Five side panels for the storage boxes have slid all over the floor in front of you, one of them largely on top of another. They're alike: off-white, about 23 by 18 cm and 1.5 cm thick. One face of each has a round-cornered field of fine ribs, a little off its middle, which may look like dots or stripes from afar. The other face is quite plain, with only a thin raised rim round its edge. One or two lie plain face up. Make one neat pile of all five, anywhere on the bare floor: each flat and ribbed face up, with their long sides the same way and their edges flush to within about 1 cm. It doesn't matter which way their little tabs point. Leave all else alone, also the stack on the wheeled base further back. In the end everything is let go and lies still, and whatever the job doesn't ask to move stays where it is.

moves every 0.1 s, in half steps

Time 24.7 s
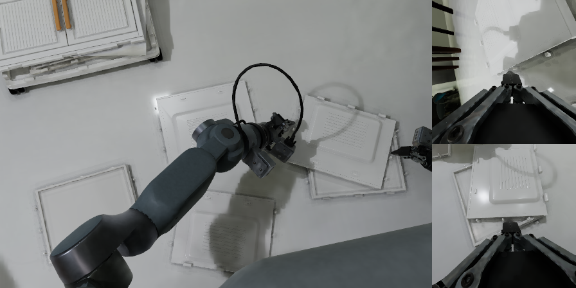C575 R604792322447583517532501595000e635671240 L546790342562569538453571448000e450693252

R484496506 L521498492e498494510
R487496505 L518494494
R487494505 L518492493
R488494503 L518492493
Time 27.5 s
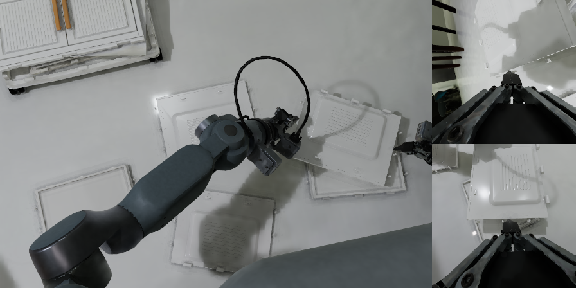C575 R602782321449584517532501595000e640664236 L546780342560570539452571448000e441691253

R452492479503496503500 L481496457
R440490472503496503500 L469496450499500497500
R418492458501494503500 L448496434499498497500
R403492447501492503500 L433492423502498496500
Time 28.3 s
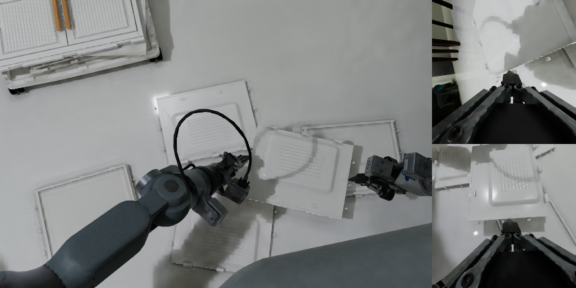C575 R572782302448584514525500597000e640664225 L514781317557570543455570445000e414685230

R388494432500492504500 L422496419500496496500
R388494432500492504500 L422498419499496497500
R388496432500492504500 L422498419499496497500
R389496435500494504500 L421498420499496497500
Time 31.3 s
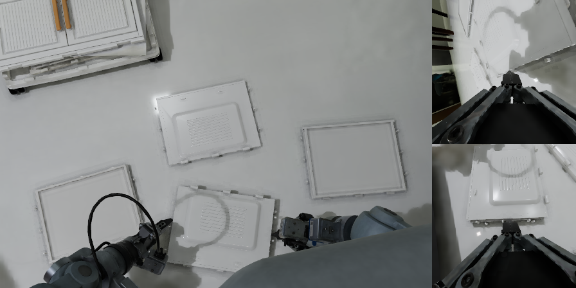C575 R529792273445583508515500599000e626678216 L470791284553570548461571441000e394666207

R507502499 L499502497
R514500497 L491500501
R520500498 L481500503
R518484499505496498500 L481484505
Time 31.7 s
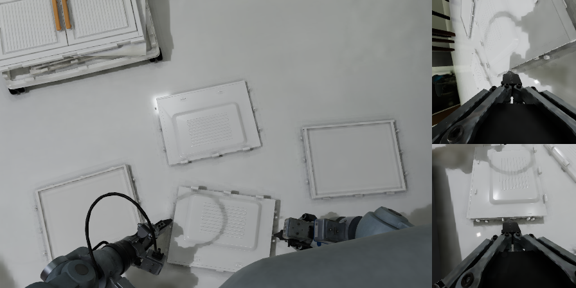C575 R531791273444583508515500599000e628676216 L469790283555569547461571441000e394665207

R511468500511492496500 L485470504502502501500
R529462514522484494500 L522460516506510501500
R551462528534476493500 L548460525506514501500
R588474544537472490500 L581466539506514501500
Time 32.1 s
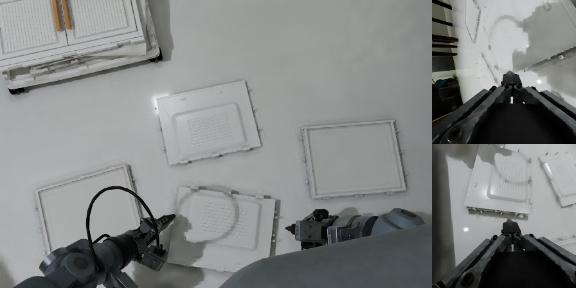C575 R538784278446582517500480598000e635668218 L475784286557569545457572445000e393664208

R607482555537474490500 L604478547508516501500
R623496564535476489500 L616486550507516499500
R623506559531478489500 L609496549506512501500
R627514563531480489500 L605504549506512501500
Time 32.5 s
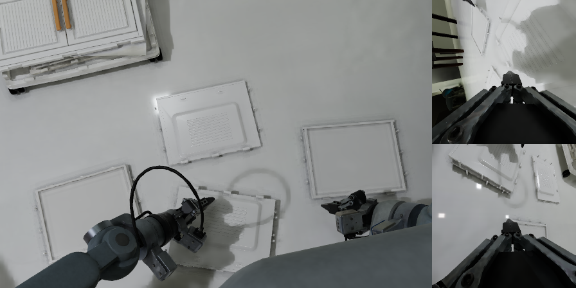C575 R560781291446579529481456588000e644657224 L499781296562566542452574454000e400674216

R627516563528482490500 L604508547504512500500
R630520562526482490500 L601514550506510502500
R628518566529482488500 L601516550506510502500
R629518570531482489500 L601518548506512502500
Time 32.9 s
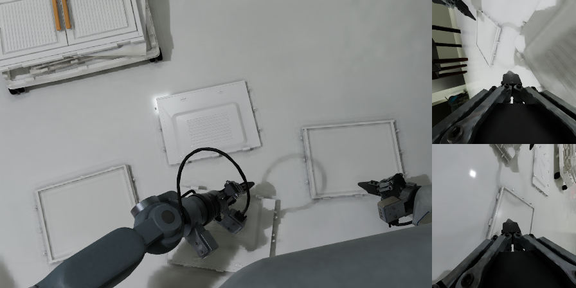C575 R583784304445575537466439572000e646653229 L522783305566565539448576460000e414685227

R629520569531480489500 L598520551506512502500
R631522569533480488500 L597520548506514502500
R628522566535478489500 L595522547505514504500
R602518550533480490500 L568520540505512504500
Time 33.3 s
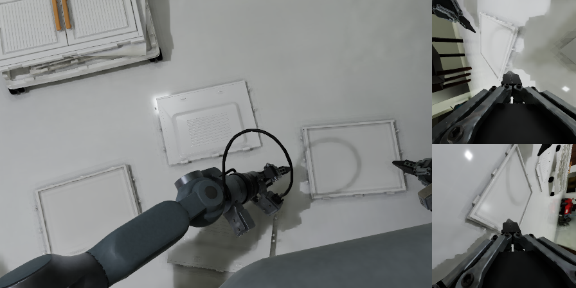C575 R605786317441567545451426547000e644659234 L544785314569564534444577469000e429692239

R579514538528486490500 L546516529506510502500
R547510522518490493500 L518516519503506503500
R533508514513492495500 L510510511503506503500
R518502508508496497500 L501506509
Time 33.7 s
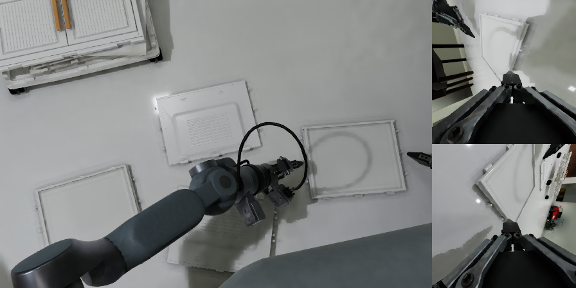C575 R613788321440563549446423532000e641664238 L549787317570564532442577474000e435693244

R513504501e502496510 L498504506
R506502501e505492509 L497502503
L497502503
R506498502 L497502501
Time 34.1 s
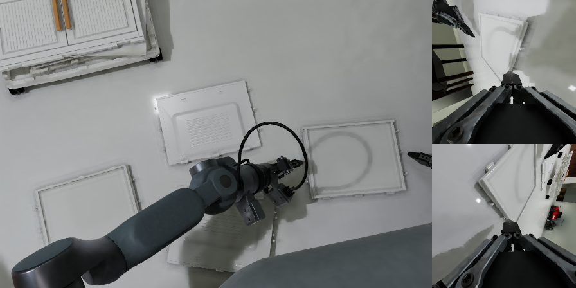C575 R613788321440563549445423532000e641663239 L549787317570564532442577474000e435692244

R506498501
R504500500
hold
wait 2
R498516499 L504516502
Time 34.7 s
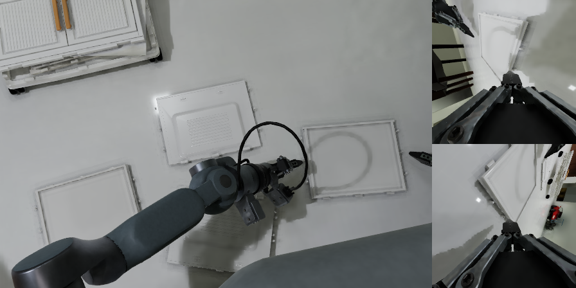C575 R614788321440563550445423532000e641664240 L549788317570564532442577474000e436693244

R496532498 L508532501
R494532499 L509534499
R497526503 L503532497
R492514503 L510518498
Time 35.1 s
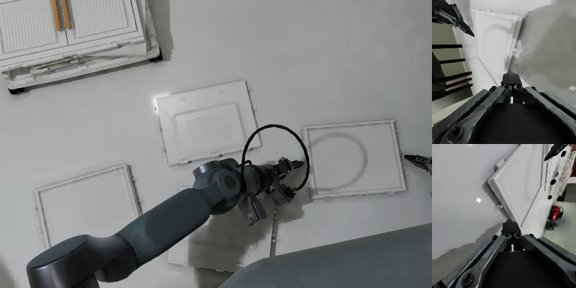C575 R613794321440563549445423532000e637668241 L551793318570564532441577474000e440694245

R484504502 L516508498
R480498500 L520496498
R480496500 L516492498
R482496501 L514490497
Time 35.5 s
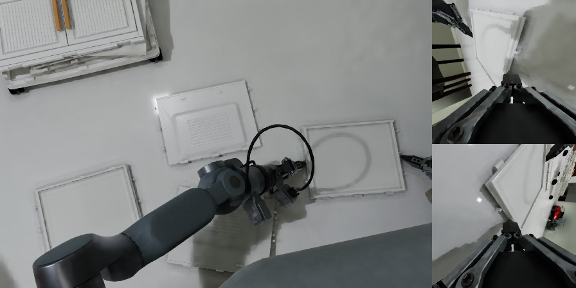C575 R611795321441564550444424533000e638668240 L552794318569565532441576474000e442694246

R482496501 L519486497
R483496499 L519488497
R483496499 L519488497
R484496502 L517488496
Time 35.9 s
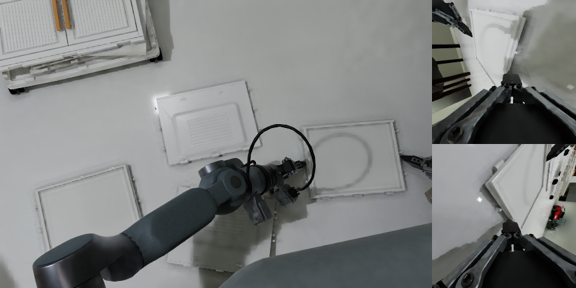C575 R611795321442564550444424533000e638667240 L552794318569565532440576474000e442694246

R484496502 L517488496
R484486502 L519478497
R484476502 L517468496
R483464499e525464498 L516454498
R482456497e529456497 L513446499
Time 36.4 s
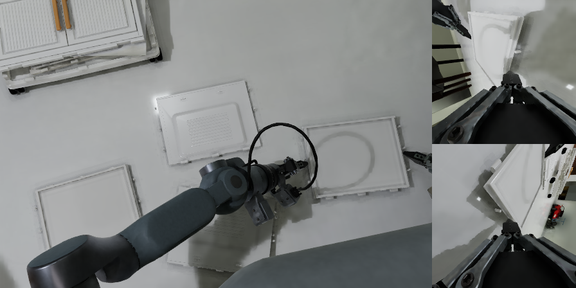C575 R611789322442564551444424533000e641663239 L553790317568566532440575473000e440694245

R482462490 L513446501
R481470489 L512452503e478490510
R483482495 L513468501e489492510
R482492497 L514480497
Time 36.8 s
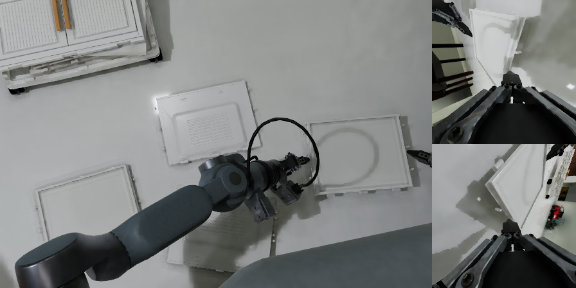C575 R611785322442564550444424533000e645657239 L553784318568565532440576473000e436692246

R482496497 L513488495
R483496499 L512488497
R483496499 L514488497
R483496499 L514488497
R483496499 L512488497
R483496499 L512488497
R483496499 L514488497
R483496499 L514488497
R483496499 L512488497
R483496499 L512488497
R483496499 L514488497
R476488494495498507500 L511480494496500494500
R471480492492500508500 L508470491492498492500
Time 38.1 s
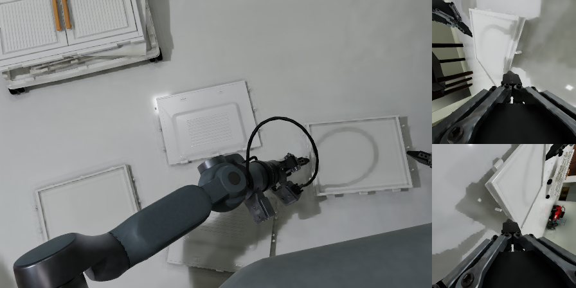C575 R611784321442565549445424534000e645656239 L552783317569566531441576471000e435692245

R457470484486502512500 L495460487486496487500
R446468474478502515500 L486456481481496483500
R421458460469504522500 L460450472474494480500
R405450448463508525500 L443444460466492477500
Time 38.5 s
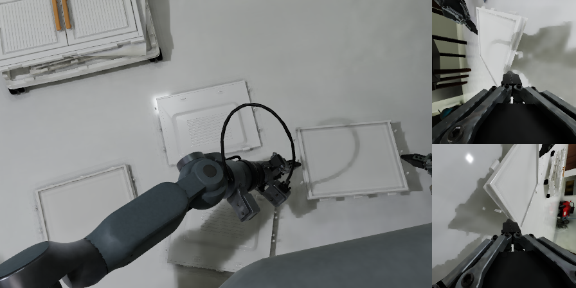C575 R603777316438567540455427552000e649648239 L544777312574563524451575455000e426689241

R390450437460510527500 L429446458462490477500
R389452435458510526500 L425448457462490477500
R387454434458508526500e511464520 L425450457461492479500
R390454437458510526500e508472521 L428456456458492482500
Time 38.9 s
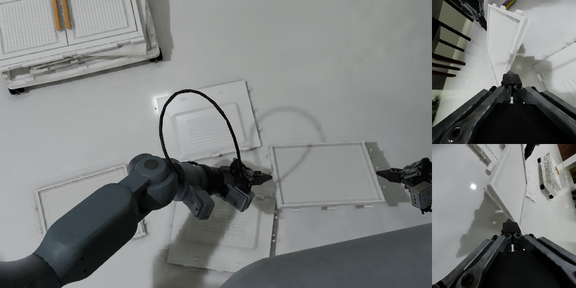C575 R585770304431567527472441576000e652640241 L526769303581557511466562430000e412683234

R394458437457510525500 L432458460459492484500
R395458440457512523500 L432462460459492484500
R399460446457512523500 L436464462458490486500
R400462448457512523500 L436470466458490491500
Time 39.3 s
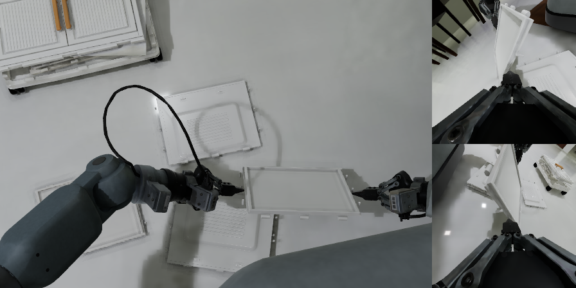C575 R568764292425565513489468594000e652639243 L510763294586552500477538411000e403676230

R405464457459514519500 L441474466457490493500
R405464457459514519500 L443478467457490494500
R409468459457514519500 L446482468456490496500
R413472460456516516500 L450486470455490498500
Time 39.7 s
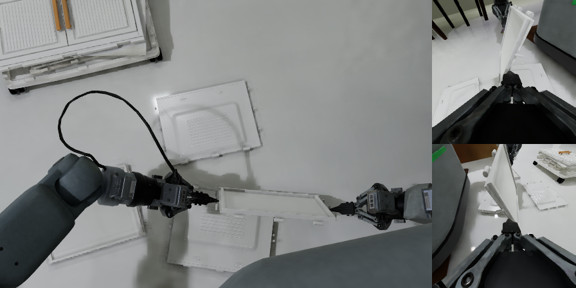C575 R554761282421561502503500600000e651642242 L497760288587548491486507401000e397670228

R418474467457516514500 L452490469454490502500
R419476470457514514500 L455494468455488504500
R424480474458514512500 L461496470456488507500
R430484476457514510500 L463500469454490506500
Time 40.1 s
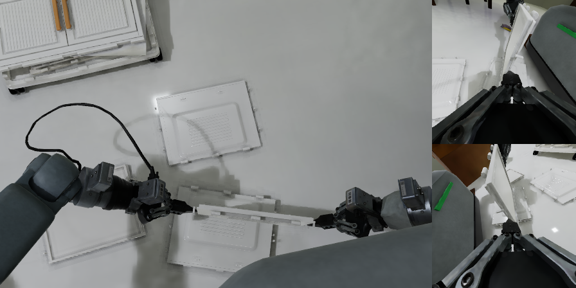C575 R543760275418556492514534593000e648649241 L486759282586549483497473404000e395666228

R435486479456514507500 L470498474455488509500
R437488484456514507500 L472500475454488511500
R445494487456512505500 L479500473456490512500
R449496491457512503500 L482504477455488513500
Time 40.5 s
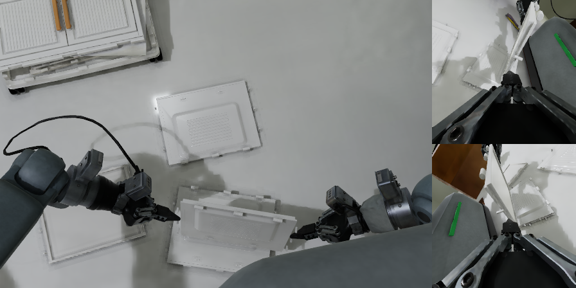C575 R534761269416552482523563574000e644658241 L477761278582552476512444418000e394664230

R454502496458510502500 L489506480455488513500
R459506495456508501500 L492510483457488514500
R467510501458508502500 L499510487461488516500
R469512506461508501500e464548513 L503510488461488516500
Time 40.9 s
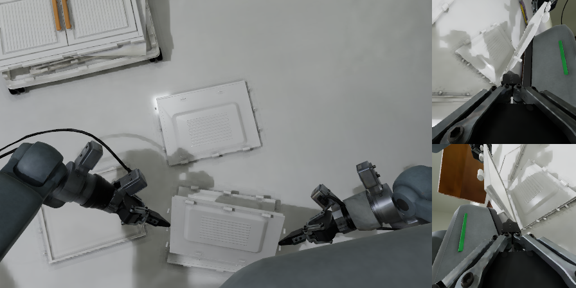C575 R529765266417546470529583548000e638667243 L472765275576556468530425441000e395665233

R475514509470506500500 L509510493469490511500
R478510510478506501500 L511508494476494505500e509498534
R483516519488504503500 L516516503487498499500e515502541
R486522529498502506500e475522533 L517528512
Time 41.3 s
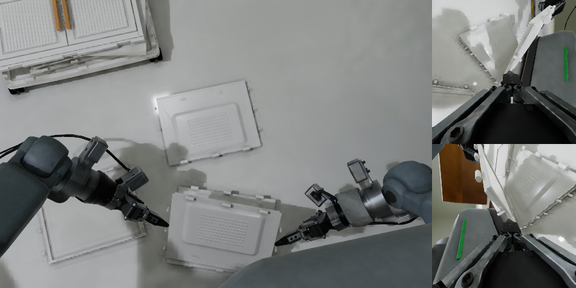C575 R528771266417544466532588536000e633673246 L471770277574557465538421452000e398666240

R490532539e470524539 L521534522
R490536544 L521538527495500496500
R488542534 L517544516
R485544524 L515548506
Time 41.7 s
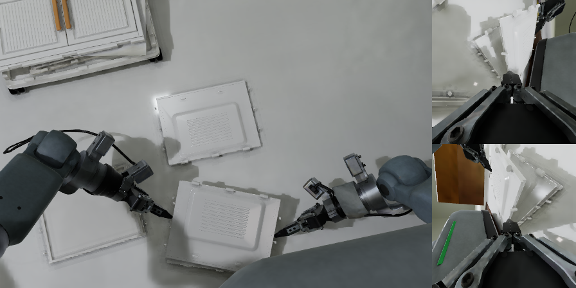C575 R529781271417544466531588536000e627678251 L472780282574557464538421452000e406672247

R483534514 L514538497e537518531
R484524513 L514528493e528512525
R484504513 L511510494
R485492511 L514496497
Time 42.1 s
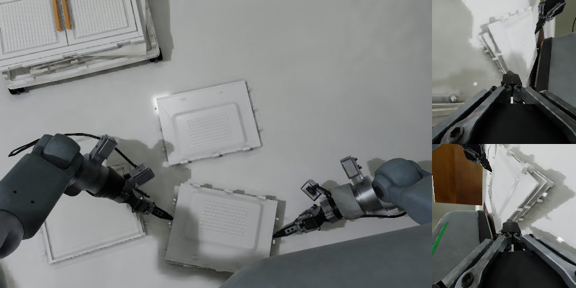C575 R528786271417543466531588536000e623682253 L472786281574557464538420453000e410674251

R485492511 L516494498
R485492511 L514494497
R485490511 L515492496
R485490511 L515492496
R485490511 L517492496
R485490511 L515492496
R485490511 L514492497
R485490511 L517492496
R485490511 L515492496
R485490511 L514492497
R485490511 L517492496
R485490515500500504500 L515492496500498496500
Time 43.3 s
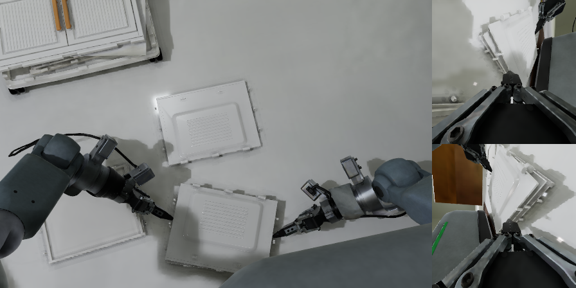C575 R528786271417543466531588535000e622682253 L472786282574557464538420453000e410674251

R483490519500496504500 L513492495500496496500
R482492521 L513492495498494495500
R484492522501496503500 L514492493498494495500
R488492512 L511494494498498495500
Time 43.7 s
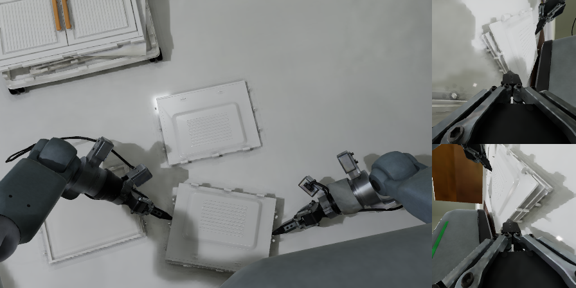C575 R528786273418543463530588536000e621682255 L471786282576557467540420454000e409674249

R493494510 L509494495
R498496504 L503496497
R504498500 L496498498
R512498497e508492508 L487498501e499490513
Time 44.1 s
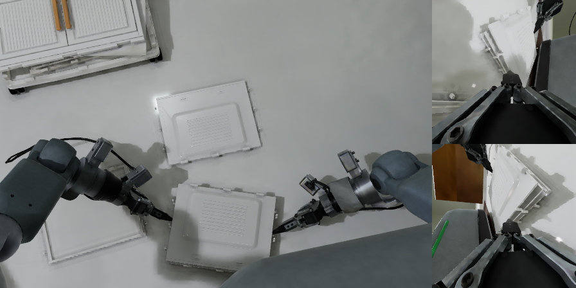C575 R528786273417542463528588537000e621682256 L471786281577554466537419455000e410674250

R520498493e510490507 L480496502e494488513
R519488497504496500500 L480486502505502504500
R513476501511494500500 L486474503510504507500
R495470502524484499500 L485464500525512508500
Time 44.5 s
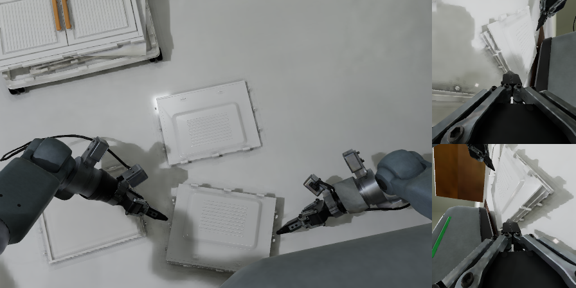C575 R531783273419544463527586544000e625679257 L468784281574559468539424448000e404669248

R486472503533474499500 L481464503538520514500
R458466512539470501500 L461464499543524516500
R440468522543468501500 L449462498546526515500
R422470525544468504500 L428468495545524517500
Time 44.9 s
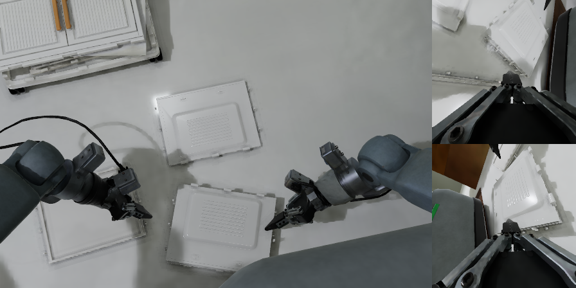C575 R522778275428557461514568572000e626676260 L458779282560577479536450421000e391656238

R414474528542468503500 L418472493544524519500
R403480528543468501500 L410478492544524519500
R399482533543468501500 L404482489542524518500
R394486533543468501500 L396488488542524518500
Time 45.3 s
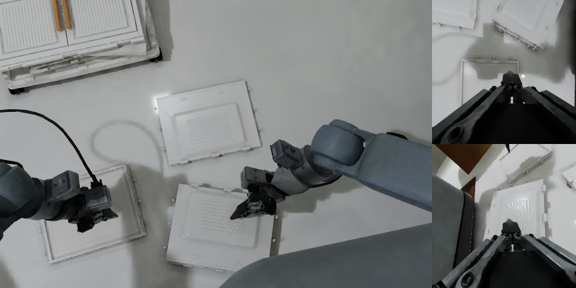C575 R502775281436568465494541591000e618679269 L439775283545589498524485404000e382643225

R395492536543468501500 L393492487541522520500
R394498535541468500500 L389498485541522520500
R395504536542468498500 L392502484541522520500
R400510535544468499500 L389508481541520520500
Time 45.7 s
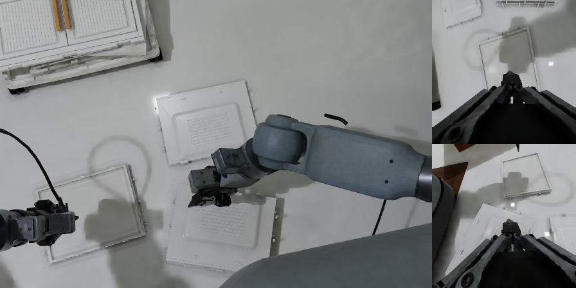C575 R478775288443578474471510595000e602683279 L417775283534591522506521403000e379633214

R406516536544470499500 L390512481541522520500
R415520535543470497500 L391520479541522522500
R420524533543470497500 L393522480541520522500
R432530532543470497500 L405528479541520522500
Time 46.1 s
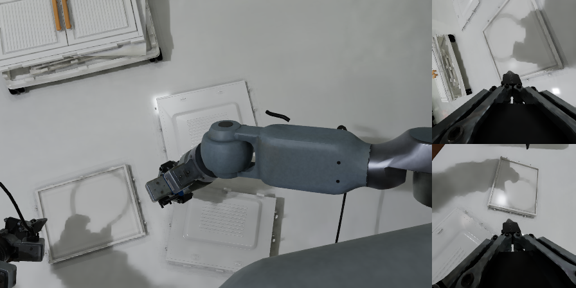C575 R459777294447584488450480585000e584684287 L399777283528583548485553416000e379632210

R442536528543470497500 L410532481540520524500
R467540521543470497500 L436538481540522524500
R489542515543470497500 L453540482540522524500
R507540509537474496500 L473540482531518520500e524574499
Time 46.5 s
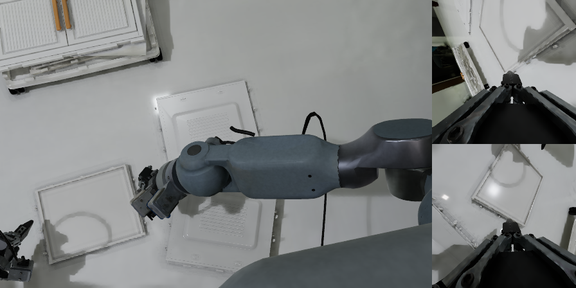C575 R451784298447585503434457561000e574683291 L391783282527569568464572441000e382644212

R509534504528480497500e493504495 L477534483525514517500e526568496
R510528507521486496500e497506492 L475520493520508513500
R510524502514492497500 L477518492513506510500
R510518502507496499500 L478510495506502507500
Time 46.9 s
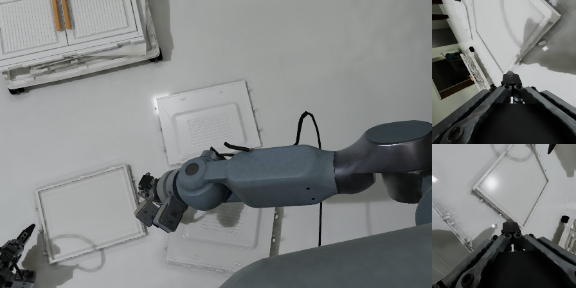C575 R451787298447584510428449548000e573684290 L390787281528560575456577454000e386654212

R511512505 L482504497
R510510507 L483498499
R510510507 L485498500
R510508507 L485498500
R510508507 L485498500
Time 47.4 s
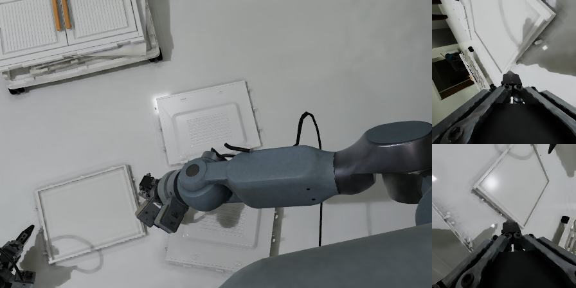C575 R451788298447584510428449547000e573684290 L389787281527561575456577454000e387655212

R509508504 L489498500
R507506503 L494498499
R504502502
hold
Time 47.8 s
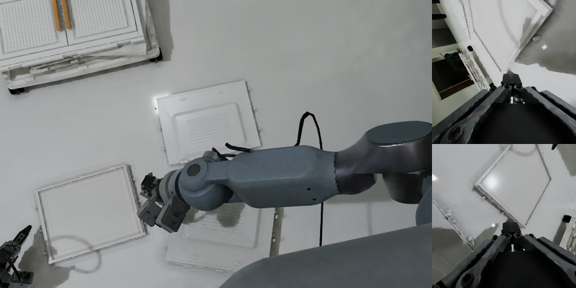C575 R452788298447584510428449547000e573684290 L388787281526561575455576453000e387655212

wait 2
R497516503 L505516504
R492530503 L508530508500502500500
R494532499 L510532507
R495528496 L504528502
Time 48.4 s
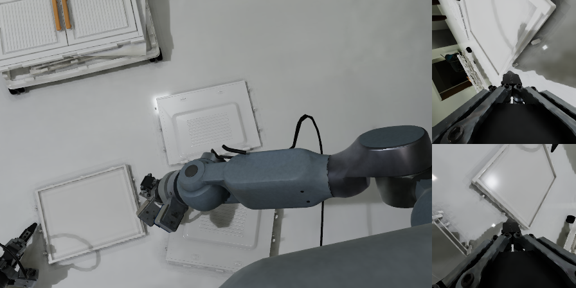C575 R451793299448584511428449547000e570685288 L390792283527561575454576454000e389659214

R489516495 L507516499
R483506493 L515506500
R481496494 L519502502
R485494494 L518500503
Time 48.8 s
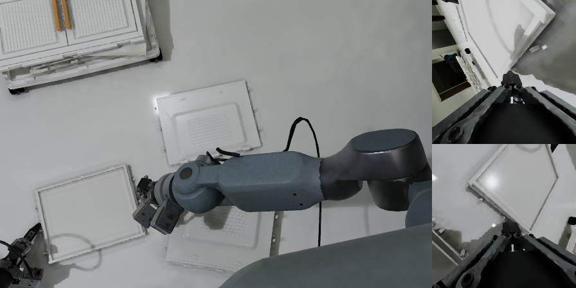C575 R449795298448585511428450548000e567686287 L391793283526561574454576454000e390660214

R487492494 L516498503
R483490493 L518498503
R483490493e495506491 L518498503
R485490494e496506489 L518500503
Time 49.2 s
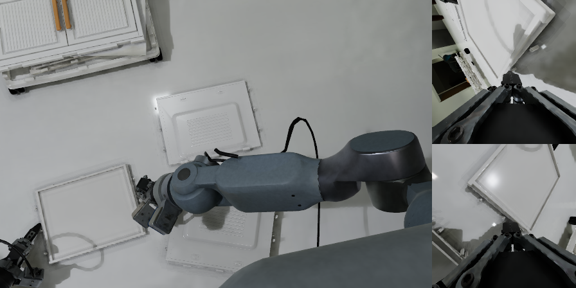C575 R449795299449585511427450547000e567686287 L391793283525562574453575453000e389659214

R484490491 L515500504
R484490491 L517500505
R484480491 L518490503
R484470491 L516480503
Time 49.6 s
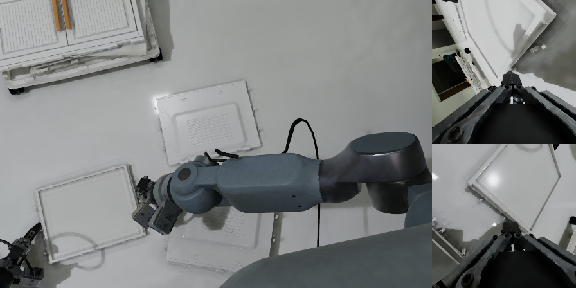C575 R449794298449586511427451548000e568686287 L391792283525562574454575453000e388658213

R483454493 L516466503
R484444497 L516458503
R484448497 L518460503
R484454497 L519468502
